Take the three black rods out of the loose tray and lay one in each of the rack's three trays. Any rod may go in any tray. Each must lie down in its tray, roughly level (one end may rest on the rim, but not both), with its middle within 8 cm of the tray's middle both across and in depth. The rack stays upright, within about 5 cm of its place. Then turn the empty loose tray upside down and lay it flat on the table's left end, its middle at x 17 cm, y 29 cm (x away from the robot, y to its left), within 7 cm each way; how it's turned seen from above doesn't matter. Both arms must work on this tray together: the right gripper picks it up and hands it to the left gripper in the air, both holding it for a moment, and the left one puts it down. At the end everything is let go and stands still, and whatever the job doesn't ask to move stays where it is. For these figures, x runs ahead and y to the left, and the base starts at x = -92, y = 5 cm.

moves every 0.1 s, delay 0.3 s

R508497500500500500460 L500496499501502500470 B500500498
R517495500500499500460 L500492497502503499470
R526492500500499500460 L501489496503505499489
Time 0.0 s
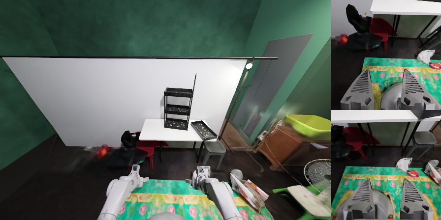C530 R558719345497588548600503501119e551610230 L449718348501588548600498501119e437611231 E500530

R530491499500499500460 L502488495503505499500
R542488498501499499469 L502482493505508498500
R552486497501498499494 L503477492506510498500
R558484497 L501471488508513498500
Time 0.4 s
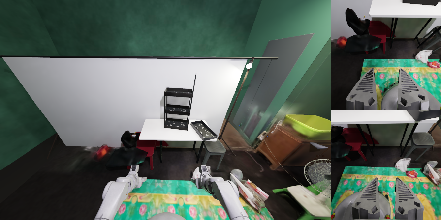C530 R565717345497588548600503502053e556611230 L449715347504586551600498496088e434609227 E500530

R560483497500497499500 L502467486509515497500
R560483498500497499500 L499465484509515498500
R561483498500497499500 L501463484509516497500
R561483498 L502464484509516497500
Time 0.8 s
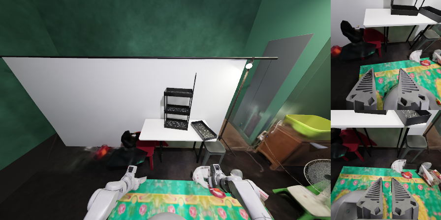C530 R586711345496587549600502504033e568611229 L450704344516580558598495480089e424605218 E500530

R562483498501498499500 L502466484509516498500
R561483498501497499500 L503470485508514498500
R560484497 L503473487507512498500
R555485498500498499500 L503477489506510498500
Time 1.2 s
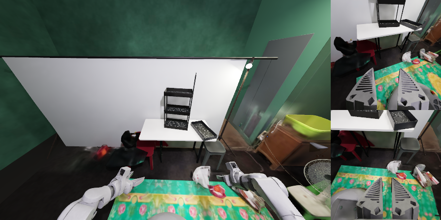C530 R610703345495587549600502507033e584608230 L451688339532571563591496459089e412595208 E500530

R550485500 L502479491505509498500
R538487502 L502485493504507498500
R527490503501499499500 L501491495503505499500
R520492503 L501493495502504499500
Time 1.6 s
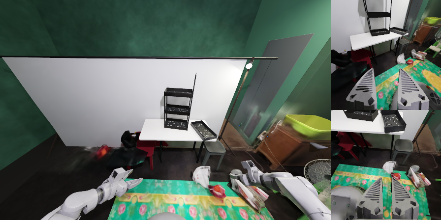C530 R633697344494587549599501510033e597602233 L451677335544563563583498444089e405587203 E500530

R519492502 L501492496502503499500
R511494502 L501495497
R503497502 L501498498
R500498502
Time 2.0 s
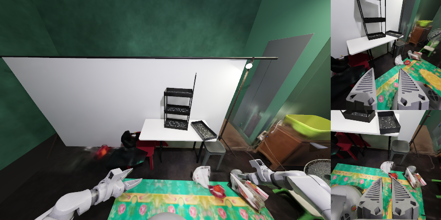C530 R643695344494587550599500511033e602599235 L452673334549560563579499439089e403584202 E500530

R500498502
R500498502
R499498502
R499498502
R500498502
R500499501
R500499501
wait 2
B505499500
B510497501
B514496502
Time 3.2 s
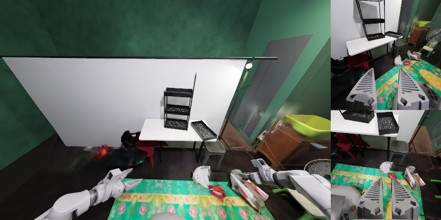C530 R646693344494587550599500511033e604599236 L452672333550559563578500438089e403584202 E500530

B518495502
B520493503
B521493503
B521492503
B521492503
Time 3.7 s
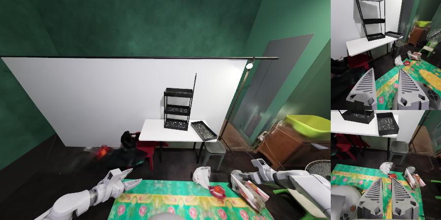C529 R645693346494586550599500511033e602599238 L451672335551559563578500437089e401583204 E500530

B521492503
B521492503
B521492503
B521492503
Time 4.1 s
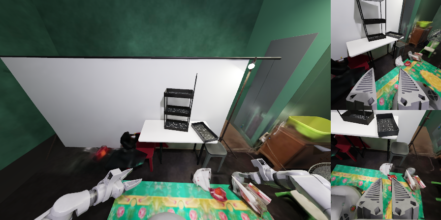C529 R645695342495586550600500509033e601600235 L451673334551559562577500436089e400585203 E500530

B520492503
B520492503
B520492504
B521493504
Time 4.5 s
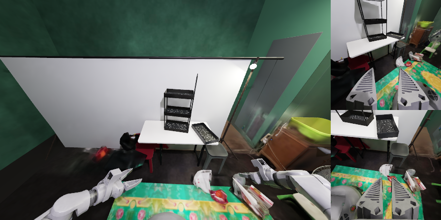C529 R651696345494586550599500511033e609601237 L457674334551559563578500437089e408586202 E500530

B521493503
B521493503
B521492503
B521492503
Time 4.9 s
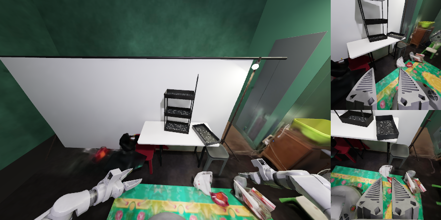C529 R646691344494586550599500510033e603597236 L452670333551559562578500437089e402582202 E500530

B521492503
B521492503
B521492503
B521492503
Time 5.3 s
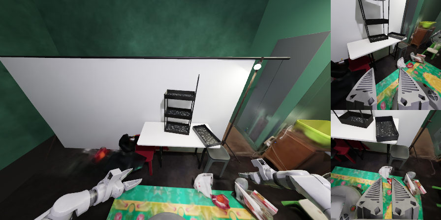C530 R649694343494586550599500511033e606599235 L455672333551559562578500437089e405584201 E500530

B520492503
B520492503
B520492503
B521492504
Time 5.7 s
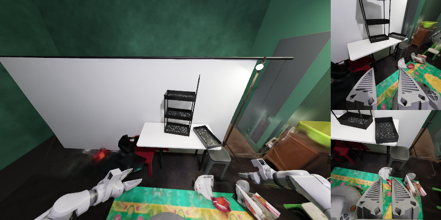C530 R645690342494586550599500511033e603596233 L452669330550559563578500438089e402580199 E500530

B521492504
B521492503
B521492503
B521492503
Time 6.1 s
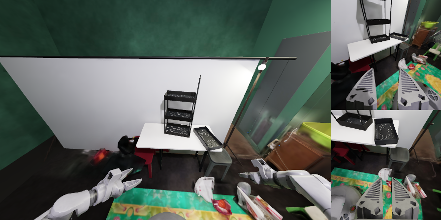C530 R644693344494586550599500511033e601598235 L450672333551559562578500437089e400583202 E500530

B521493503
B521493503
B521493503
B520492503
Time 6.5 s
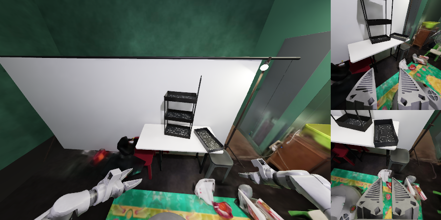C529 R647693343494586550599500510033e604599235 L453672333551559562578500437089e403584201 E500530

B520492503
B520492503
B521492504
B521492503
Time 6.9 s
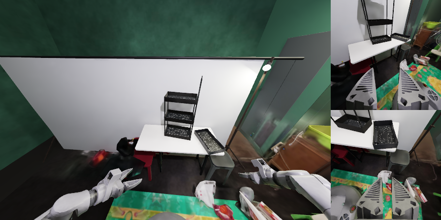C529 R646690349494586550599500510033e603596241 L452669338551559562578500437089e402580207 E500530

B521492503
B521492503
B521492503
B521492504
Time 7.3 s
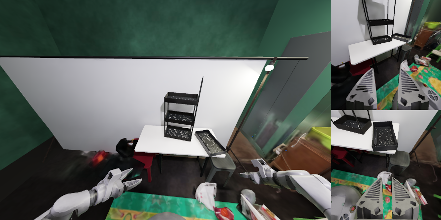C529 R645690349494586550599500512033e604595241 L452668337550559563578500438089e403580205 E500530

B520492503
B520492503
B520492503
B521492503
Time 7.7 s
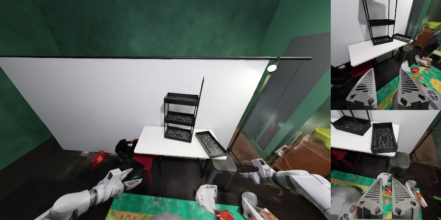C529 R646691343494586550599500511033e603597235 L452670333551559562578500437089e402582202 E500530

B521492504
B521492503
B521492503
B521492503
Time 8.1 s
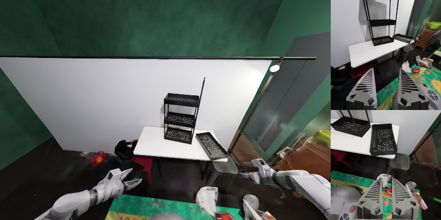C530 R646694346494586550599500512033e605599237 L453672333550559563579500438089e404584201 E500530

B520492503
B520492504
B520492504
B521493503
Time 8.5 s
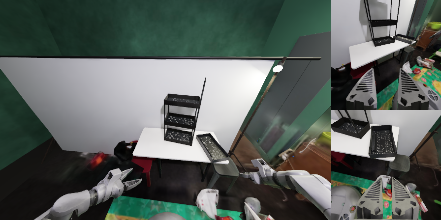C530 R647693344494586550599500511033e605598236 L453672332550559563578500438089e404583201 E500530

B521493503
B521493503
B521492503
B521492503
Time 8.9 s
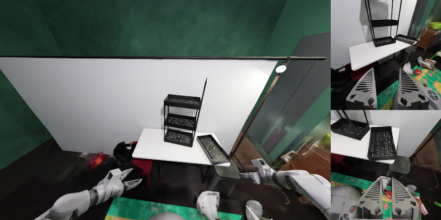C529 R648692345494586550599500511033e605597237 L454671334551559563578500437089e404582203 E500530

B521492503
B520492503
B520492503
B520492503
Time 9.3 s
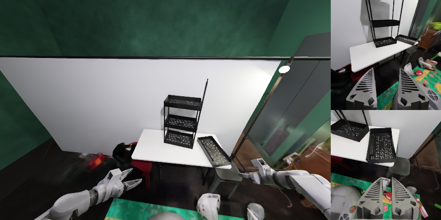C529 R646692342494586550599500511033e603598234 L452671332551559562578499437089e402583200 E500530

B521492503
B521492503
B521492504
B521492504
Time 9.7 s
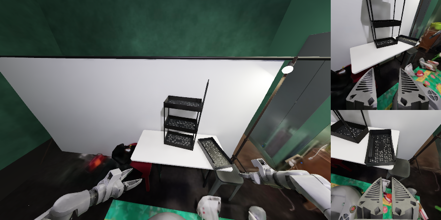C530 R646695344494586550599500511033e604600236 L453674333551559562578499437089e402585202 E500530

B521492503
B520492503
B520492503
B520492503
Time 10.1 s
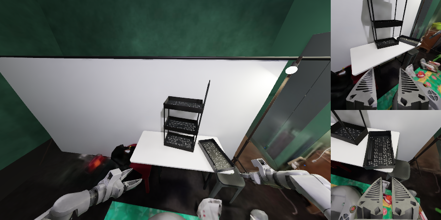C529 R646692344494586550599500511033e604597236 L452671332550559563578500438089e403582201 E500530

B520492503
B521492503
B521492503
B521492503
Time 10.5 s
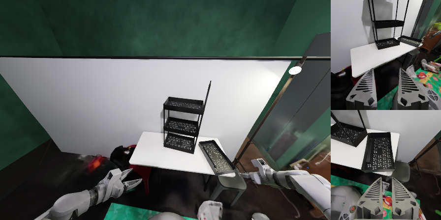C530 R648694342495586550599500510033e605599235 L454673333551559562578499437089e403584202 E500530

B521492504
B521492504
B520492504
B520492503
